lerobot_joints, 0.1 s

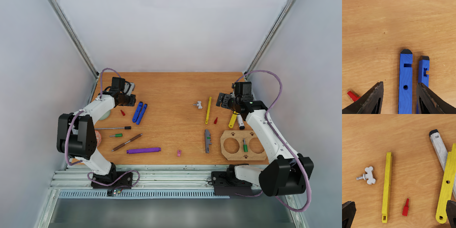R joints 5 72 60 -36 5 17, 355 -295 204, 66 -3 -75, -20 -97 -14, 92. L joints -7 97 67 -26 5 2, 425 237 117, 53 -15 -83, -20 -98 5, 37. Camera -107 4 858, 51 0 -86, 0 -100 0
{"right_j1.pos": 4.7, "right_j2.pos": 72.3, "right_j3.pos": 59.8, "right_j4.pos": -35.6, "right_j5.pos": 5.1, "right_j6.pos": 16.8, "right_grip.pos": 100, "left_j1.pos": -7.0, "left_j2.pos": 97.5, "left_j3.pos": 66.6, "left_j4.pos": -25.6, "left_j5.pos": 4.9, "left_j6.pos": 2.0, "left_grip.pos": 40}

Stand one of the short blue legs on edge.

{"right_j1.pos": 4.7, "right_j2.pos": 72.3, "right_j3.pos": 59.8, "right_j4.pos": -35.6, "right_j5.pos": 5.1, "right_j6.pos": 16.8, "right_grip.pos": 100, "left_j1.pos": -8.8, "left_j2.pos": 102.7, "left_j3.pos": 73.2, "left_j4.pos": -35.0, "left_j5.pos": 2.3, "left_j6.pos": 1.9, "left_grip.pos": 39}
